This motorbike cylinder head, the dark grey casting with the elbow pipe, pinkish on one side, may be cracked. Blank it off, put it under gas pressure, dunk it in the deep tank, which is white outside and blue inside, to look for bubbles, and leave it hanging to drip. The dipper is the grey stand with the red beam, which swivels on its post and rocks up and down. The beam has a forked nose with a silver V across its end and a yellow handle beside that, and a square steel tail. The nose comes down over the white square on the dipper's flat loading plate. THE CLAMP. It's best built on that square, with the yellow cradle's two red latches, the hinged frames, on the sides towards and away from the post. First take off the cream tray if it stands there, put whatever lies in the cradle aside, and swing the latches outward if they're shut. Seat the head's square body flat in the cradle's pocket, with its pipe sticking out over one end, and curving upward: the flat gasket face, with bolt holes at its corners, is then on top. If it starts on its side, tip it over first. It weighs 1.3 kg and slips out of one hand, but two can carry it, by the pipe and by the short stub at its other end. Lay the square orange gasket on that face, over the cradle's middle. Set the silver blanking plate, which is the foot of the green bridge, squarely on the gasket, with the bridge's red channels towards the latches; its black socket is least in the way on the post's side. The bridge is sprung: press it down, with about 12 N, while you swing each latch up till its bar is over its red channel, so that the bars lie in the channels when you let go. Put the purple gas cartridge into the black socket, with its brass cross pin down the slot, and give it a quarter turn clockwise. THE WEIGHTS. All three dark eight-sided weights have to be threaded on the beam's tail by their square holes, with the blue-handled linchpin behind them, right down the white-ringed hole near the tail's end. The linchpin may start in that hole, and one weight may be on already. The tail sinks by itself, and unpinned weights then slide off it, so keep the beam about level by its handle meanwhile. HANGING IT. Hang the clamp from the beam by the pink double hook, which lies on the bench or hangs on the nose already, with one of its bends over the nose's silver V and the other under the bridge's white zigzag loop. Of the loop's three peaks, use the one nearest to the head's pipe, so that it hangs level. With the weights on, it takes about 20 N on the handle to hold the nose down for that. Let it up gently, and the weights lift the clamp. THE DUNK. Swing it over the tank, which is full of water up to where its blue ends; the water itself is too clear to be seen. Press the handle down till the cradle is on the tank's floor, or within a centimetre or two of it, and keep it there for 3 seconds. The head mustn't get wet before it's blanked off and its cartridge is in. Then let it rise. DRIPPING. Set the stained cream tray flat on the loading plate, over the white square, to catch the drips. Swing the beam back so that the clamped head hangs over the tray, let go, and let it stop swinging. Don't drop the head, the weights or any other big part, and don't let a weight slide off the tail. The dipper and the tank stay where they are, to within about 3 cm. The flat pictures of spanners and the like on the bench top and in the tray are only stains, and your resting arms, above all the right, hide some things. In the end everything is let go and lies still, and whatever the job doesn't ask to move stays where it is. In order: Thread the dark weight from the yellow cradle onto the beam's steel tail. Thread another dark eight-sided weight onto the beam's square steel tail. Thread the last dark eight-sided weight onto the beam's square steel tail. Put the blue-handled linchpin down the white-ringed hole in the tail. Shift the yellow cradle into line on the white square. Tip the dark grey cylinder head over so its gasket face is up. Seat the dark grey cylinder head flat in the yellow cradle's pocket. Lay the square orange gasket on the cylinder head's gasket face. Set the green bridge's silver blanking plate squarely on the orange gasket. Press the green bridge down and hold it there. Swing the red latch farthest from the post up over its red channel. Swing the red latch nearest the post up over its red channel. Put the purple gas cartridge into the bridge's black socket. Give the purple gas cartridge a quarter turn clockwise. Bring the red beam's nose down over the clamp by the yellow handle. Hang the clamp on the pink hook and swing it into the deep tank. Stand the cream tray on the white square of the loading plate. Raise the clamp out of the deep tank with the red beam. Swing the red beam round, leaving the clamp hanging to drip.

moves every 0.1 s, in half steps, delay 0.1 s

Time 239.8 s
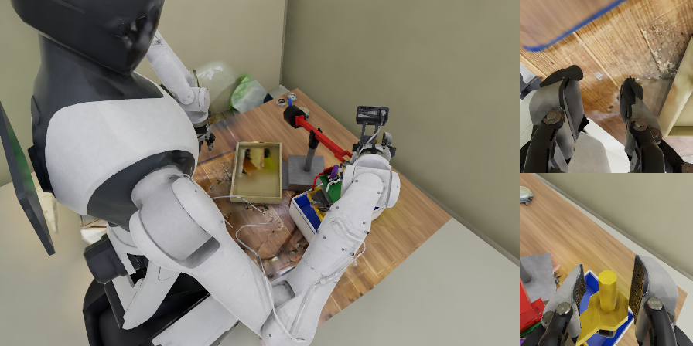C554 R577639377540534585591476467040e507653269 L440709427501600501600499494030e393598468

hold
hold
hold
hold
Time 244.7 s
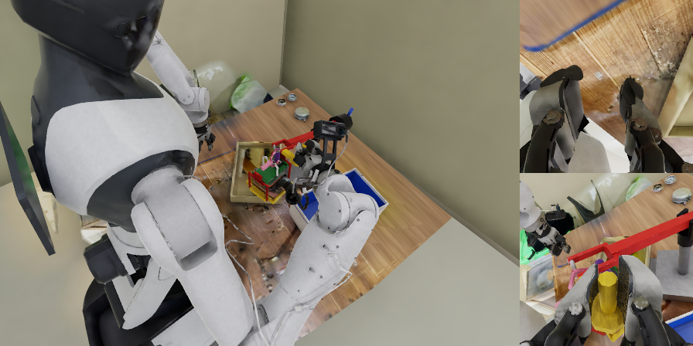C554 R521638373473522594592535518016e493656258 L440709427501600501600499494030e393598468

R452498521511490508500
R452498521511490508500
R455500523511490508500
R455500525511490508500
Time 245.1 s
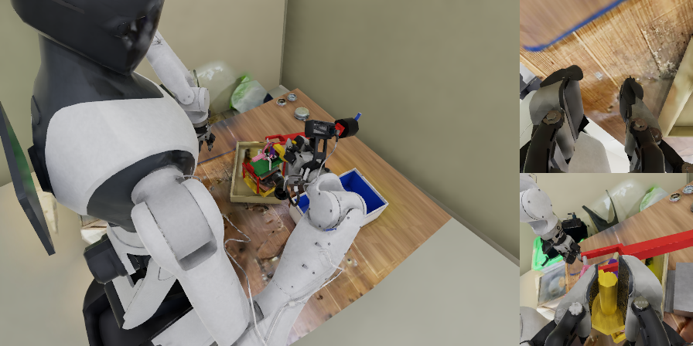C554 R514638377468514594589538525015e490659261 L440709427501600501600499494030e393598468

R455498527511490507500
R457498526513490506500
R460498528513492506500
R460498530511492507500
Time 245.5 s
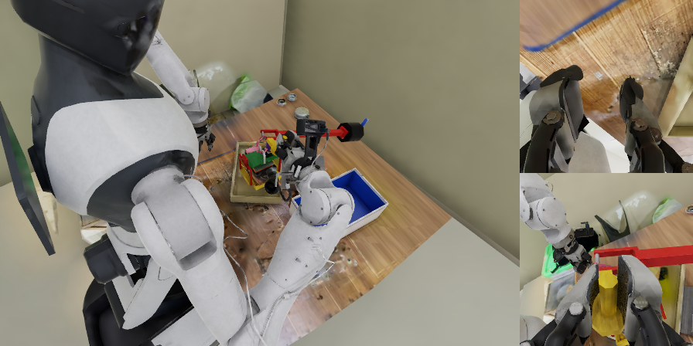C554 R508638382464505593586539531015e487663265 L440709427501600501600499494030e393598468

R462498532511494505500
R464498533510496503500
R500500500500500500500
R500500500500500500500
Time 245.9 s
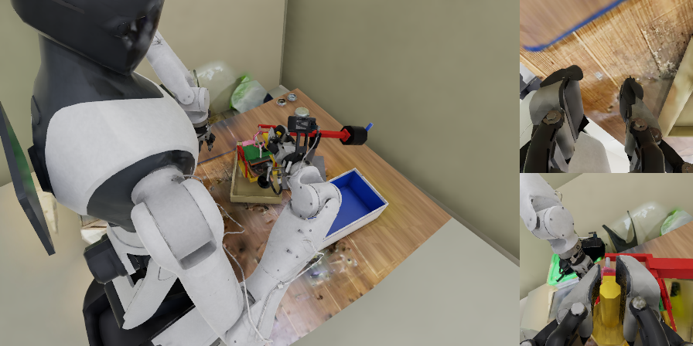C554 R504638387462500593585540534012e485666269 L440709427501600501600499494030e393598468

R499500504
R489502508
R496498501
hold
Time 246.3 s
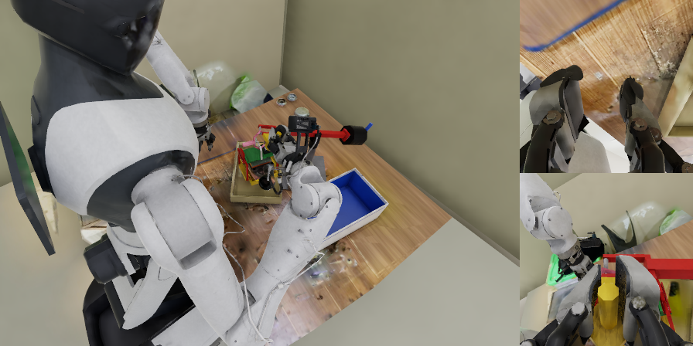C554 R504638387463500593586539534011e485666269 L440709427501600501600499494030e393598468

hold
hold
hold
hold
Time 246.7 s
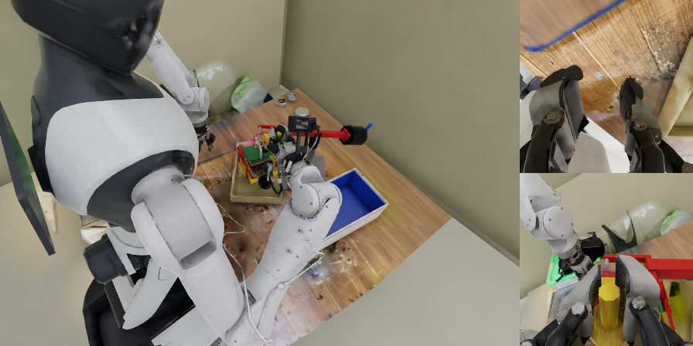C554 R504638387463500593585539534011e485666269 L440709427501600501600499494030e393598468

hold
hold
hold
hold
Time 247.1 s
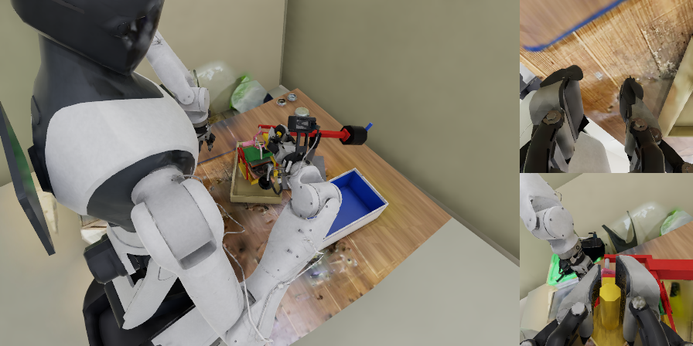C554 R504638387463500593585539534011e485666269 L440709427501600501600499494030e393598468

hold
hold
hold
hold
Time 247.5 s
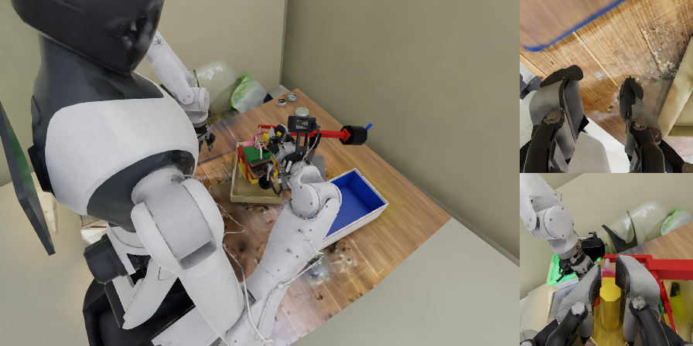C554 R504638387463500593585539534011e485667269 L440709427501600501600499494030e393598468

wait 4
R498500502500500500507
R497498505
R493498509
R490496512
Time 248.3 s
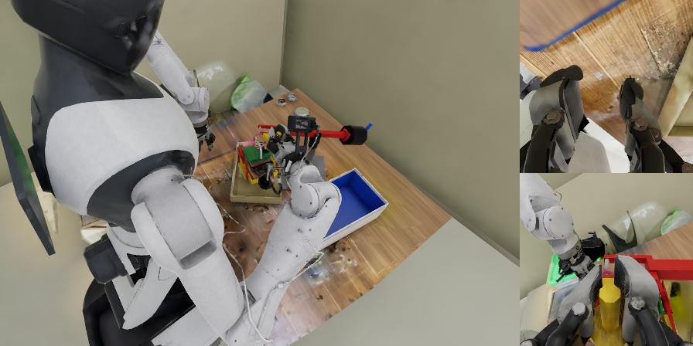C554 R504638388463500593585539534009e485667270 L440709427501600501600499494030e393598468

R486494516504500499500
R482494519506502501500
R479492523
R475492526504500501500
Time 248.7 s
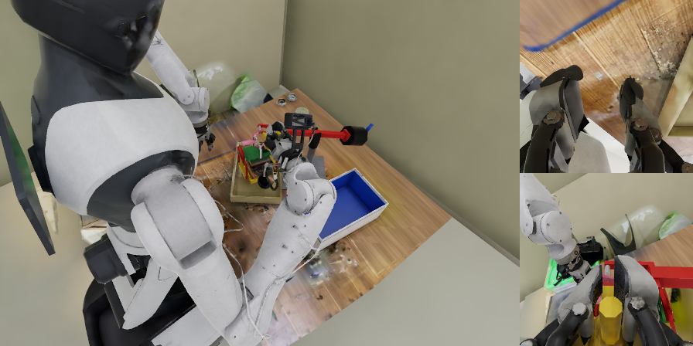C554 R502638392465498594586539533009e483669272 L440709427501600501600499494030e393598468

R475492526506500499500
R477490525508500501500
R480490527508502501500
R480492529508502501500
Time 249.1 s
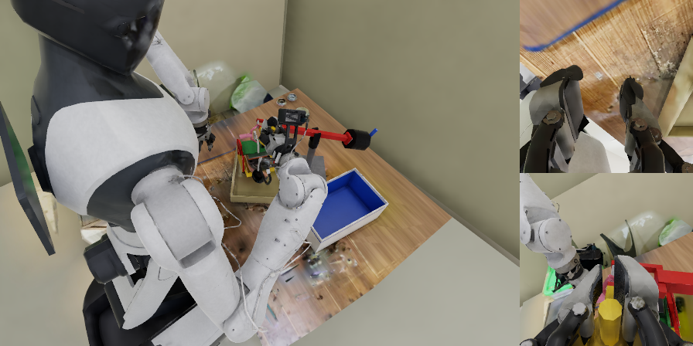C554 R498637397466495594586538533009e481671276 L440709427501600501600499494030e393598468

R480492527506502501500
R483494525506500501500
R486494518
R488494516504500499500
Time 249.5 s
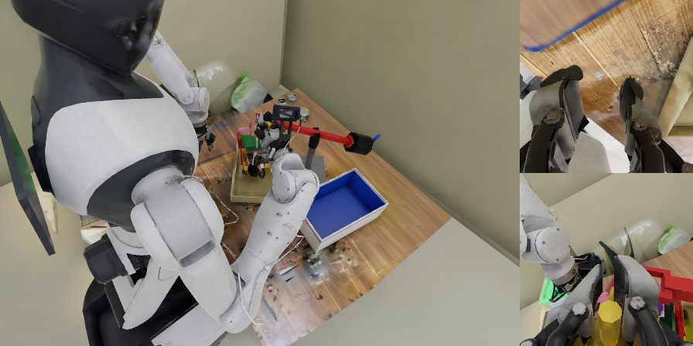C554 R496637401468492594587537533009e478673280 L440709427501600501600499494030e393598468

R490494516504500499500
R490494514506500501500
R491496509
R491496509
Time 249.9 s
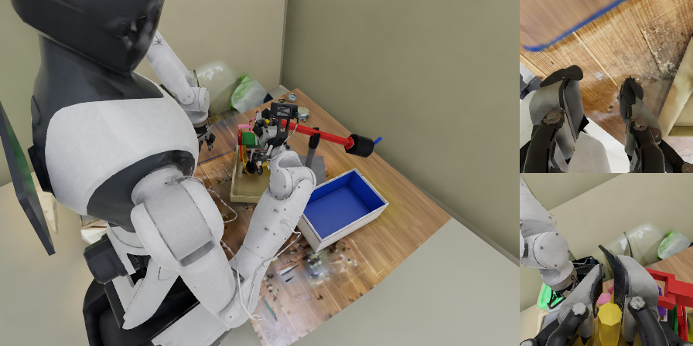C554 R495636404469489594587536533009e477674283 L440709427501600501600499494030e393598468

R492496513502500500500
R492498511502500500514
R493498507
R497498505502500500496
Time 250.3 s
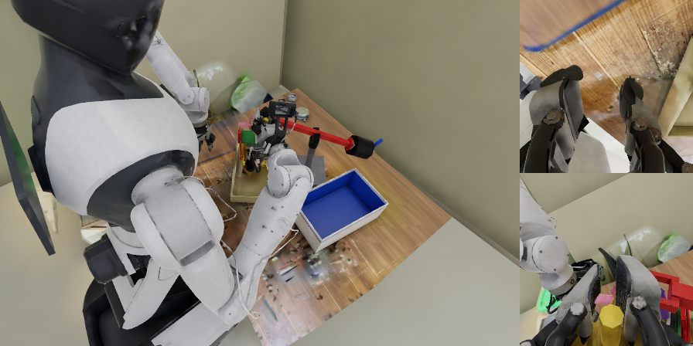C554 R494636406469488594587536534020e476674284 L440709427501600501600499494030e393598468

R501500504502500500489
R500500502500500500491
hold
hold
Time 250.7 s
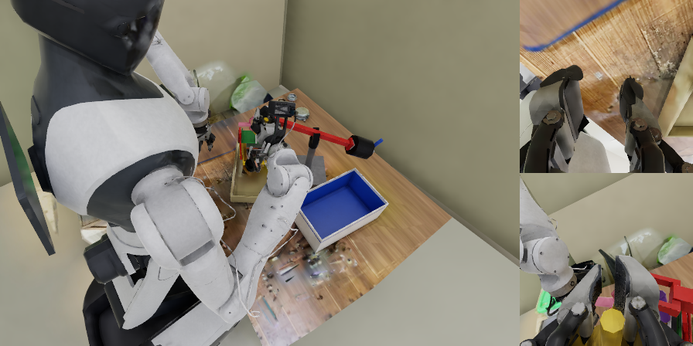C554 R494635406469487594587536533010e476675285 L440709427501600501600499494030e393598468

hold
hold
R500500500500500500534
R500500500500500500534
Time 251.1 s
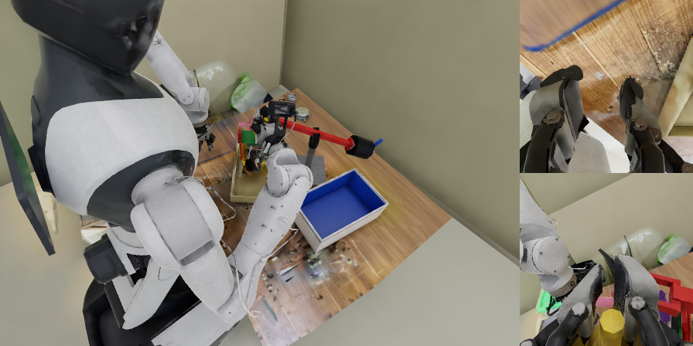C554 R494635406469488594587535534019e476675285 L440709427501600501600499494030e393598468

R502502500500500500524
R502502500500500500507
hold
hold
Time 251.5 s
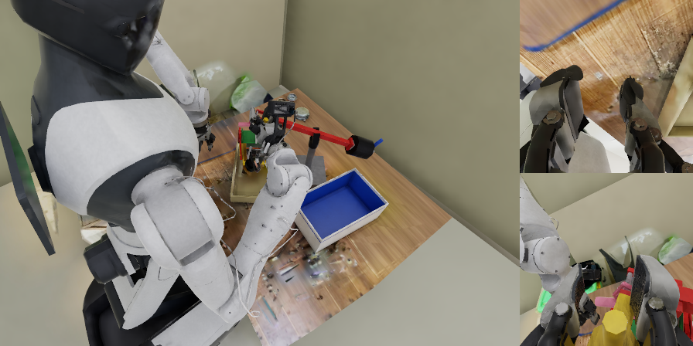C554 R494636406469488594587535534043e476674283 L440709427501600501600499494030e393598468

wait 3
R511496476
R520494455
R526496444
R524498442
R523498446
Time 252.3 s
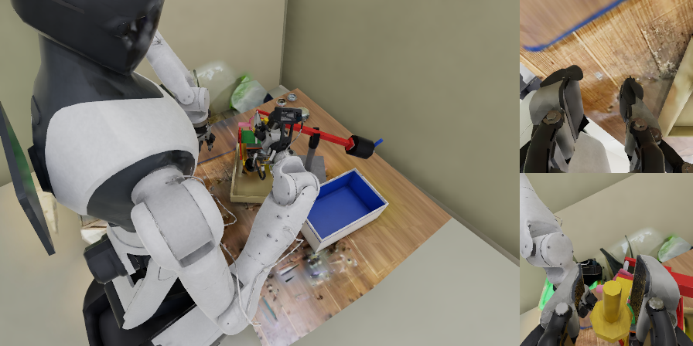C554 R498634398468487594587536534043e477673278 L440709427501600501600499494030e393598468

R520498457
R515498465
R507500479
R506500483
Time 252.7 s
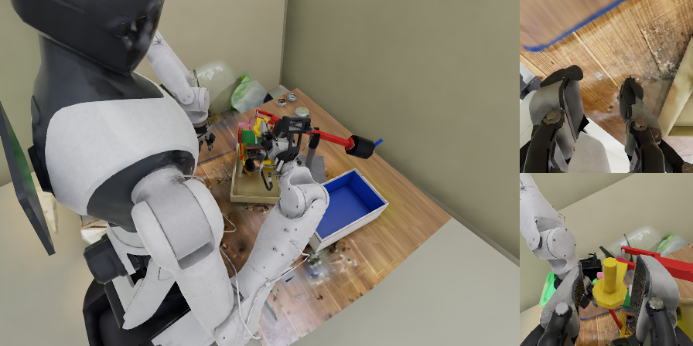C554 R502633390469487594587536534043e478670271 L440709427501600501600499494030e393598468

R506500483
R506500483
R504500485
R504500485
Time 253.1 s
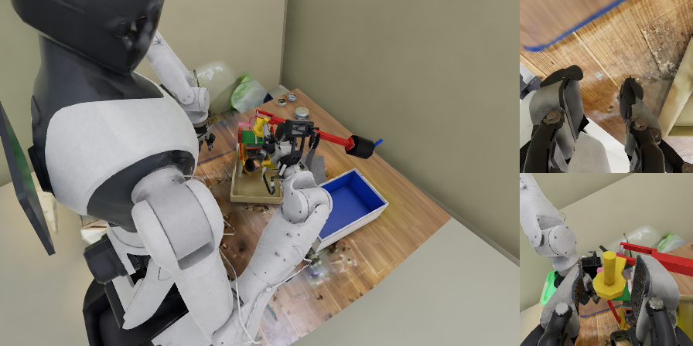C554 R503633386469487594587536534043e478669268 L440709427501600501600499494030e393598468

R504500485
R504500485
R503500490
R499500494
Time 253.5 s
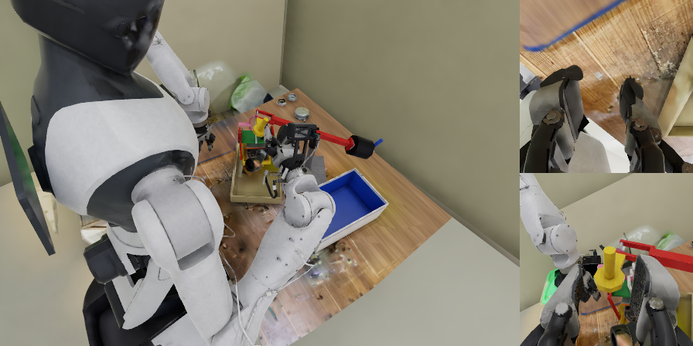C554 R504633384469487594587535534043e478668266 L440709427501600501600499494030e393598468

hold
hold
hold
hold
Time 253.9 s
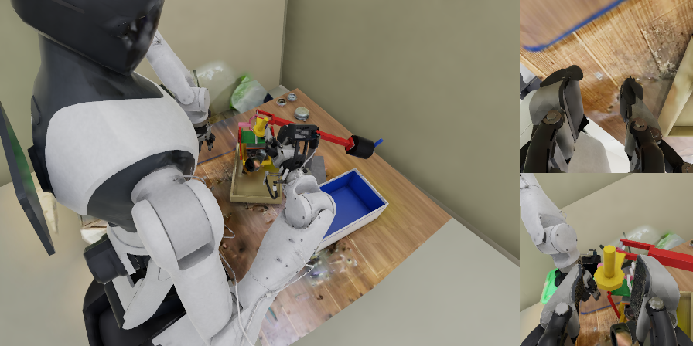C554 R504633383469487594587536533043e478668266 L440709427501600501600499494030e393598468

hold
hold
hold
hold
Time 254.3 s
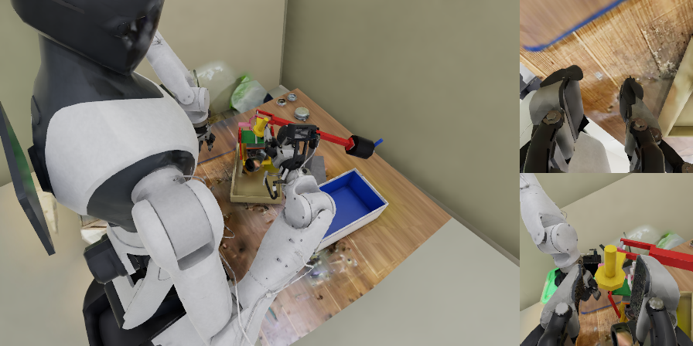C554 R504633383469488594587535534043e478667266 L440709427501600501600499494030e393598468

hold
hold
hold
hold
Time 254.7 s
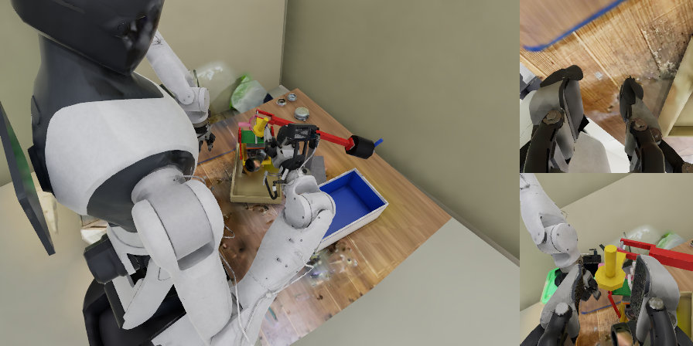C554 R504633383469488594587535534043e478667266 L440709427501600501600499494030e393598468

hold
hold
hold
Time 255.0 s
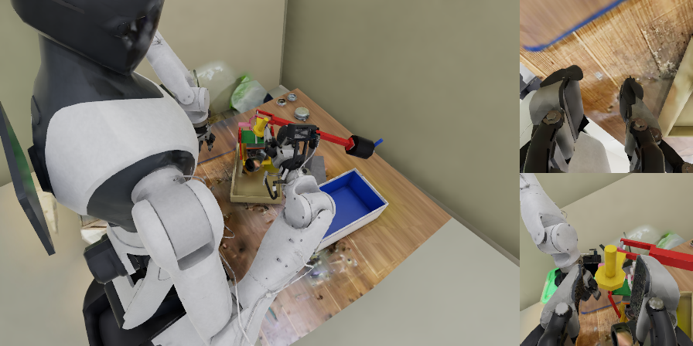C554 R504633383469488594587535534043e478667266 L440709427501600501600499494030e393598468

hold
hold
hold
hold
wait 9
done
